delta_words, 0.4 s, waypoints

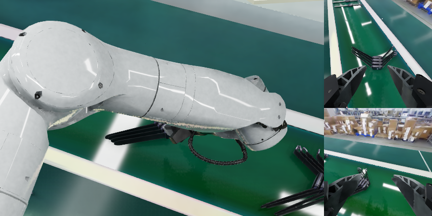R 422 631 235, 8 56 82, 100 1 -10, 79. L 35 690 407, -43 79 44, 71 0 70, 52. Camera 784, 0 85 53, 100 0 0

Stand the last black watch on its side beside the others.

done
